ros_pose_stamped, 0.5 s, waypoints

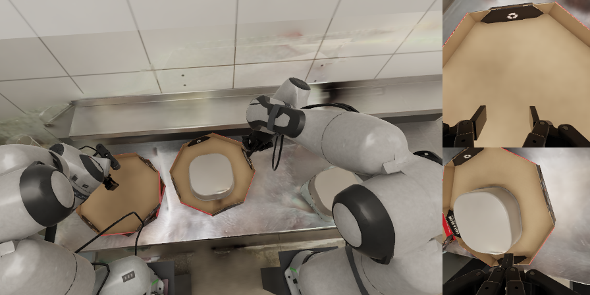R 430 -132 275, -19 36 -91, -5 -93 -36, 1. L 408 439 144, 6 -12 -99, -78 -63 3, 58. Camera 28 1 1213, 42 -3 -91, -8 -100 -1
right_pose: {position: {x: 0.4298, y: -0.1319, z: 0.2746}, orientation: {x: -0.978, y: 0.008, z: 0.100, w: 0.184}}
right_gripper: {position: 0.0006}
left_pose: {position: {x: 0.4082, y: 0.4388, z: 0.1439}, orientation: {x: 0.900, y: -0.430, z: 0.053, w: 0.041}}
left_gripper: {position: 0.0579}

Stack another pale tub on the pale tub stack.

right_pose: {position: {x: 0.4254, y: -0.1185, z: 0.2462}, orientation: {x: -0.978, y: 0.008, z: 0.087, w: 0.189}}
right_gripper: {position: 0.0001}
left_pose: {position: {x: 0.4124, y: 0.3488, z: 0.1582}, orientation: {x: 0.808, y: -0.579, z: 0.083, w: 0.068}}
left_gripper: {position: 0.0678}
